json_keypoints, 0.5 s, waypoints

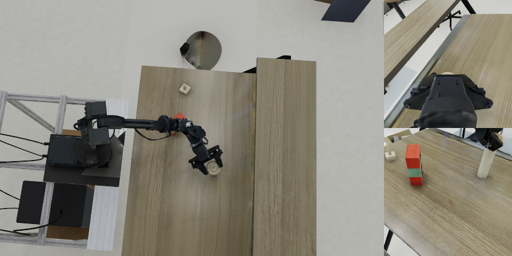R 370 -42 122, 53 -64 -56, -84 -47 -26, 39. Camera 318 -226 1323, -1 24 -97, 100 5 0
{"arm": {"points": [306.0, 33.9, 189.2, 394.5, -28.4, 129.6, 344.5, -56.2, 113.9]}}

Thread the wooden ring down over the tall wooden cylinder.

{"arm": {"points": [307.3, 36.8, 179.2, 391.4, -27.6, 117.8, 350.7, -50.4, 105.0]}}
